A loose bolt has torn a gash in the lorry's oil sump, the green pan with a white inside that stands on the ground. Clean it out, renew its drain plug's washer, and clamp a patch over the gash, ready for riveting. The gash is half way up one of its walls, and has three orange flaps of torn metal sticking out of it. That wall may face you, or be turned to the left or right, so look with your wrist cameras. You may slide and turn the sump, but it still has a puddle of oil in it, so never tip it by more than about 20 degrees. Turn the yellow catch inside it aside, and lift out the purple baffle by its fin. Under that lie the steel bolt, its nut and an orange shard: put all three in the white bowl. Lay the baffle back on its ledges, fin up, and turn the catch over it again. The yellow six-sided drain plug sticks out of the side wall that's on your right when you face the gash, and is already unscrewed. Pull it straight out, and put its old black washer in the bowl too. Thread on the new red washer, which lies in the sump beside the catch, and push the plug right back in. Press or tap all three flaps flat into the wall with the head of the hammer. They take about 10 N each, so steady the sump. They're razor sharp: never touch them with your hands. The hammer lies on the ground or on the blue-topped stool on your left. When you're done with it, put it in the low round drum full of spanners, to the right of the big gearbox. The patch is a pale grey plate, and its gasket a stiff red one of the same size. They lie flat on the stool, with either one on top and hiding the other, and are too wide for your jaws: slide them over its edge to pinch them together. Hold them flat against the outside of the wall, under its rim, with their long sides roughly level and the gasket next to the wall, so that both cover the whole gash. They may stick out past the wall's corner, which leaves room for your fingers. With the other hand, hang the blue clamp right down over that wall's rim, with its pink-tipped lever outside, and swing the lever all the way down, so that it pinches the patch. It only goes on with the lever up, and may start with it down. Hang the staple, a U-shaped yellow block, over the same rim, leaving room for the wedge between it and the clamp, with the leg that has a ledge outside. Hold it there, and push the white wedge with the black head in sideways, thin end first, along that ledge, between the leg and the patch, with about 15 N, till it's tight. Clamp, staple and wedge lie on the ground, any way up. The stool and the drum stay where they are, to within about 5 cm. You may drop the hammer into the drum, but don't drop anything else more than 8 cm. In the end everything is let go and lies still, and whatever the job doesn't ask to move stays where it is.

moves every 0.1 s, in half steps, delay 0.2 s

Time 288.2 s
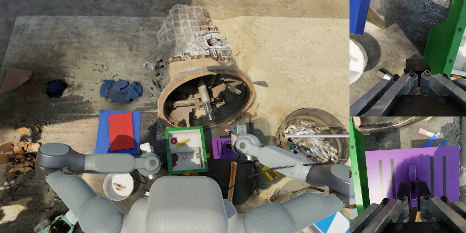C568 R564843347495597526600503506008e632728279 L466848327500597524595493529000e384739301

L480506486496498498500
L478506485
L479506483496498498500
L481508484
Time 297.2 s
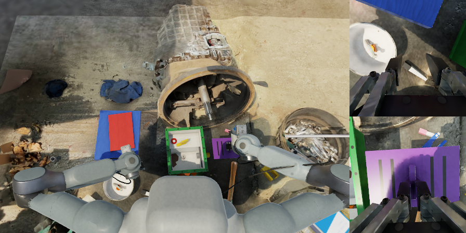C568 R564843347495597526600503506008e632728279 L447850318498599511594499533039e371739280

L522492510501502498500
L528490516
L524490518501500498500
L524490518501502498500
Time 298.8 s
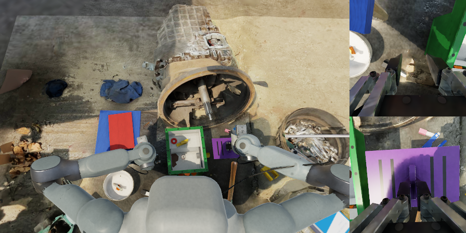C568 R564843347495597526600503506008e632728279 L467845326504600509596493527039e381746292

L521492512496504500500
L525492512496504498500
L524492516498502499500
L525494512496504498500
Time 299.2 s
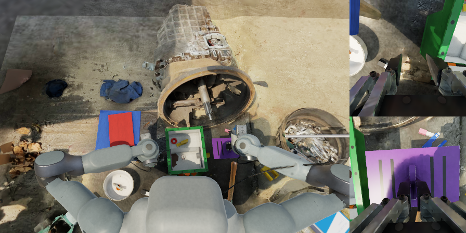C568 R564843347495597526600503506008e632728279 L472843328506600506597493524039e384746297

L527492513496504498500
L524492516496502498500e519490529
L518494513e515486525
L514498513499504502500
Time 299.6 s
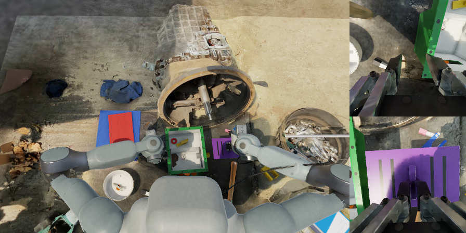C568 R564843347495597526600503506008e632728279 L478842328508600503597492522039e388747301

L522500506
L527500509497504501500
L526500510
L525498512499504502500
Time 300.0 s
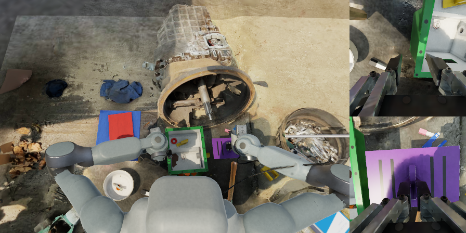C568 R564843347495597526600503506008e632728279 L482842329507600501598493519039e392746306

L526498510
L526498510498504499500
L516500508e517490519
L516502512501502503500e522490524
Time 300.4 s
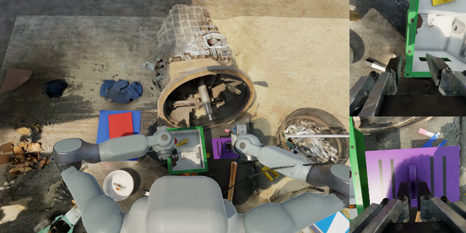C568 R564843347495597526600503506008e632728279 L488842330507600499598493516039e397748310

L520506510505504504500
L525508508505504504500
L523508507505502504500
L525508508505502504500
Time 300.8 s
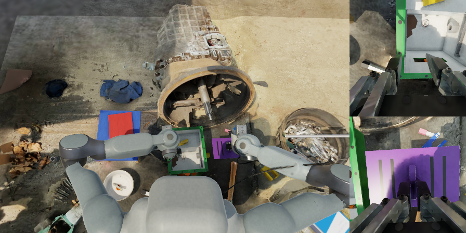C568 R564843347495597526600503506008e632728279 L493843332505600501599495513039e402748314

L522508504503504504500
L522510504503504504500e533492525
L515508505e527486522
L514506509505502504500
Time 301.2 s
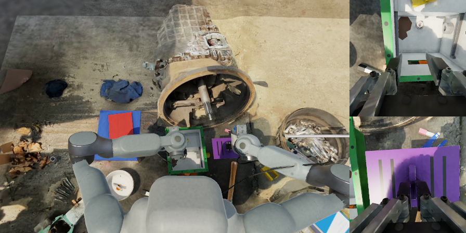C568 R564843347495597526600503506008e632728279 L499845332503600504599497510039e409749317

L512508508505502504500
L514508502505502504500
L511508505
L513508502503502504500e523486518
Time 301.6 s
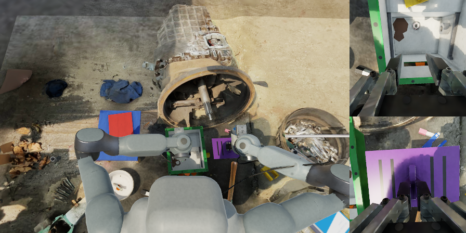C568 R564843347495597526600503506008e632728279 L501846333501600507600499509039e414748320

L509506504e522482519
L507502508504502502500
L505504507504500502500
L506504505503500504500
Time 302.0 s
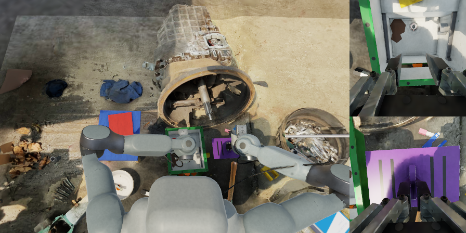C568 R564843347495597526600503506008e632728279 L504848333499600509600500507039e419747323

L507504503e519490511
L505506504504500502500e516488512
L505502509
L506502505503502504500
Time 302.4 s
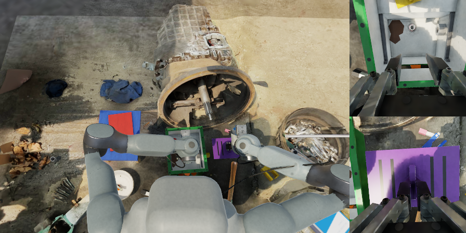C568 R564843347495597526600503506008e632728279 L506849333498599510600501507039e422746324

L508502506
L506504505504500502500
L504504506
L506504501501500503500
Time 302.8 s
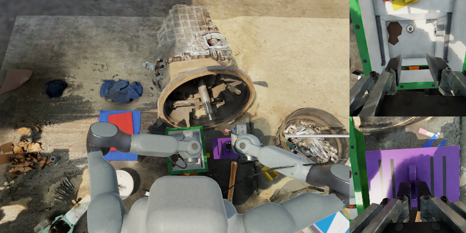C568 R564843347495597526600503506008e632728279 L508849334497599512600502506039e424746325

L505504503e518492509
L501504503e510490507
L497500507
L497500505
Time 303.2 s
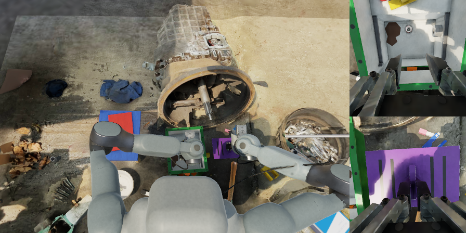C568 R564843347495597526600503506008e632728279 L509850334496599512600503506039e426745326

L498498504
L498498504
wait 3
L497512505503496499500
L497522510505492498500
L495530506503490499500
L496532505501488498500
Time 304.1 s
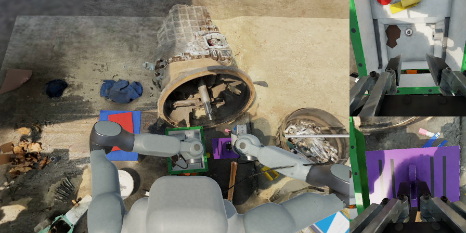C568 R564843347495597526600503506008e632728279 L509851336497599515600502509039e427746326

L497530507504488497500
L497530507504490497500
L495530506501490498500
L494532508503488499500
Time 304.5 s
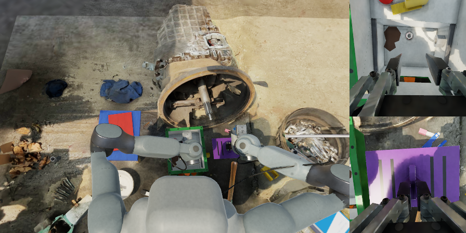C568 R564843347495597526600503506008e632728279 L508858338497599517598500518039e427750324

L496530509504488497500
L497530505502490496500
L496518503501494498500
L496520505503492499500
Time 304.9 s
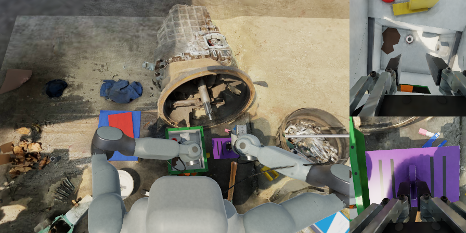C568 R564843347495597526600503506008e632728279 L507863340498598518597498526039e427753322

L498524508504490497500
L498528504501492498500
L499522506501492498500
L501520507503492499500e499526484
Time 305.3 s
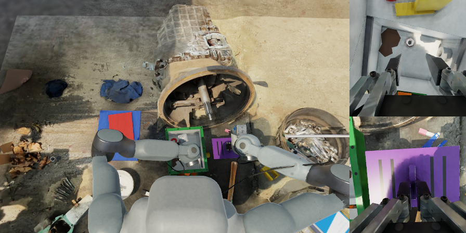C568 R564843347495597526600503506008e632728279 L507867341497598520595496531039e427756321

L500518504503492499500e498526481
L500516496499494497500
L499514502501496498500
L497514505501496498500
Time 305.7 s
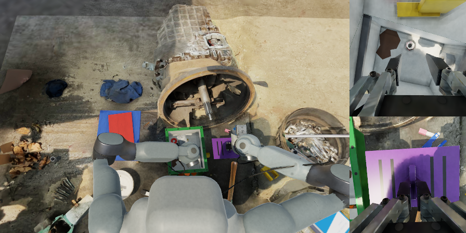C568 R564843347495597526600503506008e632728279 L507870342498598521593495536039e427759319

L499514502501496498500
L499512502501494498500
L499512502
L501512503501496498500
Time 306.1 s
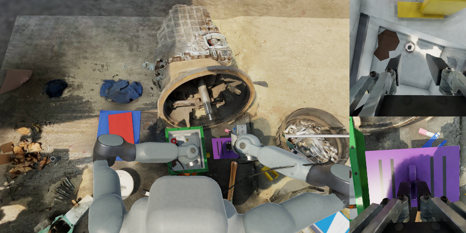C568 R564843347495597526600503506008e632728279 L506873343498598522592493539039e427761317

L502510501e500518487
L503510499500496500500e501520485
L499512497
L500512500501496498500
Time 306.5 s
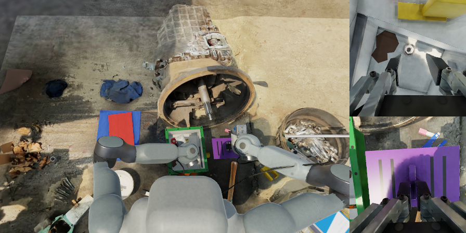C568 R564843347495597526600503506008e632728279 L506874344498597522591493541039e427763316

L501510503
L499510502503496499500
L499510502
L501512498500498500500
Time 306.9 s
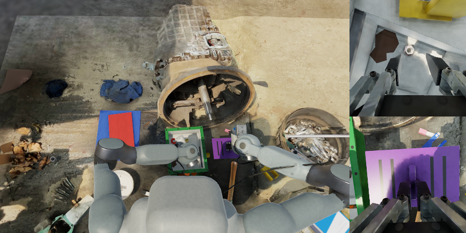C568 R564843347495597526600503506008e632728279 L506876345498597523590492544039e427764315

L501508498
L501504498e498510490
Le497510492
L500502496
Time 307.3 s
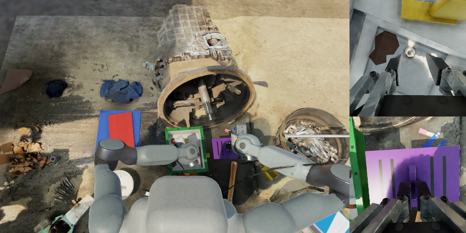C568 R564843347495597526600503506008e632728279 L506877345498597524589491544039e427765314

hold
hold
hold
hold
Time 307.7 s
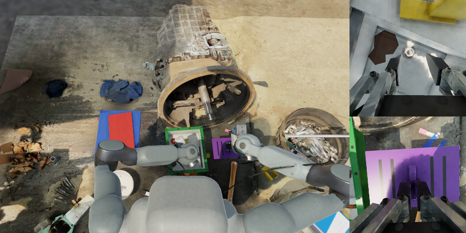C568 R564843347495597526600503506008e632728279 L506878345498597524589491545039e427767313

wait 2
L499510497
L498518495
L497520492
L499518493
L501516494
L500516496e500516487
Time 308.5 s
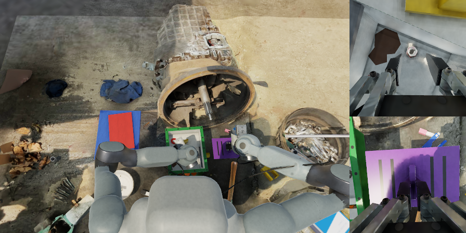C568 R564843347495597526600503506008e632728279 L505881344498597523589491545039e427768312

L502510496e500514487
L502510496
L501510503
L501510503
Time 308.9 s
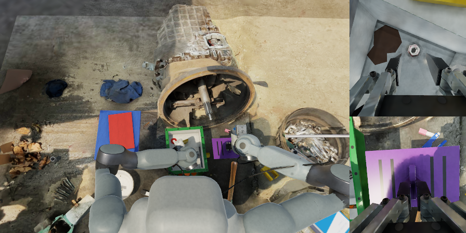C568 R564843347495597526600503506008e632728279 L505883343497597523589492545039e427770310

L503510504
L503510504
L503510504
L501510503
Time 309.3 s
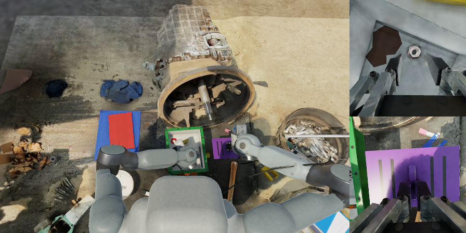C568 R564843347495597526600503506008e632728279 L505885344497597523589492545039e428771309

L502508501
L502508501e501512489
L504510502e502514487
L503512499
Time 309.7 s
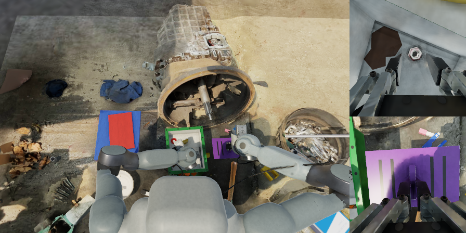C568 R564843347495597526600503506008e632728279 L505887344497597524589492544039e429772309

L503510504
L503504504
hold
hold
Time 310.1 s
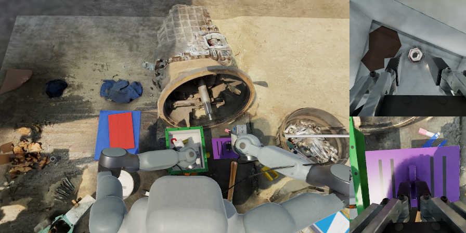C568 R564843347495597526600503506008e632728279 L505889344497597523589492545039e429773307

hold
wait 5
L500500500500498500461
L500500500500498500461
L501502498500500500473
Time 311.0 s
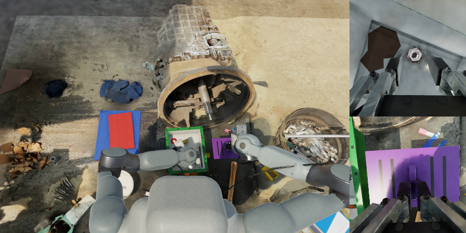C568 R564843347495597526600503506008e632728279 L505889345497597524589491545025e429773307

L499502497500500500478
L498500499500500500478
L498500499500500500478
L500500500
L500500500
L498500499
L500500500
L502454501
L503408499
L514378509
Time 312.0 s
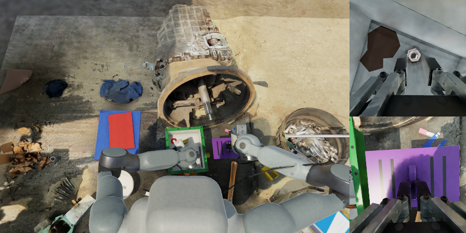C568 R564843347495597526600503506008e632728279 L504887343496597523589493545022e428772308

L517378506e468470516
L515380505e473472514
L513380504
L486392498505500489490
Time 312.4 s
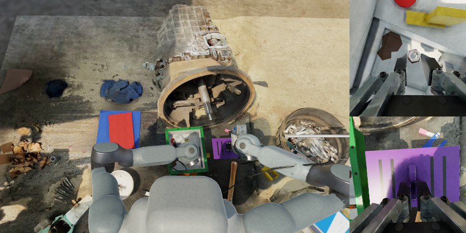C568 R564843347495597526600503506008e632728279 L505863344496597523589493545022e420765311

L458406486510500485490
L454448480508500488490
L480476486507502490490
L479494488505502494490e461476493
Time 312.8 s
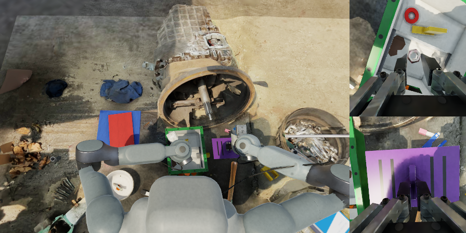C568 R564843347495597526600503506008e632728279 L498846342503596527588484545022e409759310

L473498487503500495490e461474493
L472494493504500495490
L475496492505500494490
L477498487503502493490
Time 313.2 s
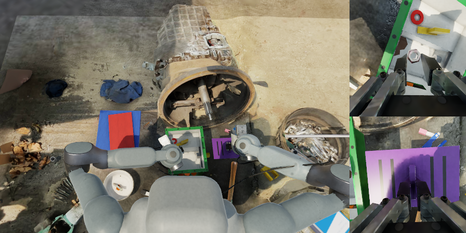C568 R564843347495597526600503506008e632728279 L493846340508595531587478545022e399755306

L476498486503500495490
L477498489503500495490
L477498489503500495490
L472500489504500495490
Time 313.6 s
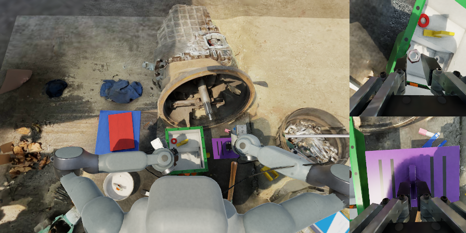C568 R564843347495597526600503506008e632728279 L488845338512594533586474544022e392753301

L475500488504500495490
L474500485503500495490
L475498488503500495490e466494459
L475500488503500495490e467494458
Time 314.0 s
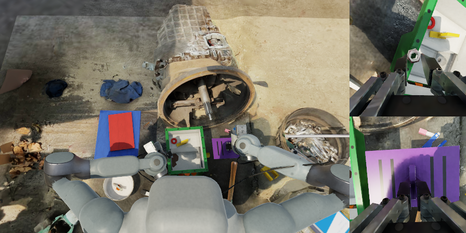C568 R564843347495597526600503506008e632728279 L483845336515592535585469544022e386751295

L479500488503500495490
L476500491
L476500491502500496490
L476500491
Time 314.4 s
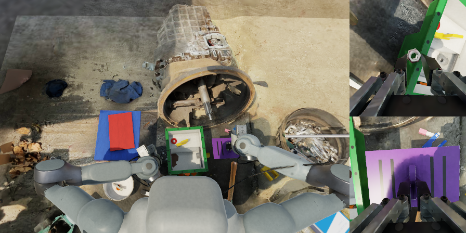C568 R564843347495597526600503506008e632728279 L477846334518591537584466543022e380749288

L473502487
L475502488501500498490
L475502488
L475502488501500498490
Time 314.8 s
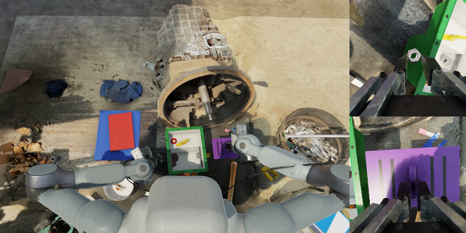C568 R564843347495597526600503506008e632728279 L472846332519591538583464543022e375746283

L478500490e482488469
L475504488e483490470
L476504491
L473504491497500501490
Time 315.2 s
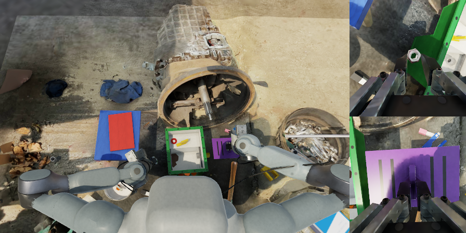C568 R564843347495597526600503506008e632728279 L467847329520590538583464543022e372743278

L474504490
L475502492
L474504490497500501490
L475504488
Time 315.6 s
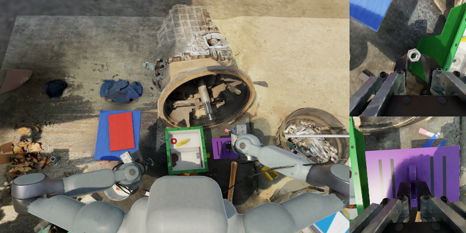C568 R564843347495597526600503506008e632728279 L461848327520591537583464544022e369740274

L478502491
L475506488496500503490
L475506488496500505490
L474506490496498505490
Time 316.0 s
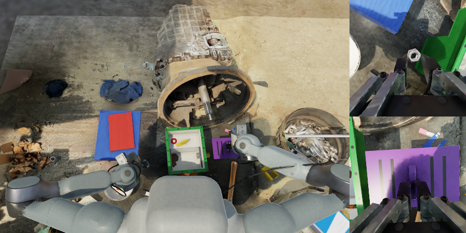C568 R564843347495597526600503506008e632728279 L456849325519592535583466544022e367737271

L473506491496498505490
L473508491496500505490
L471508491495500506490
L470506492497500507490e494498484
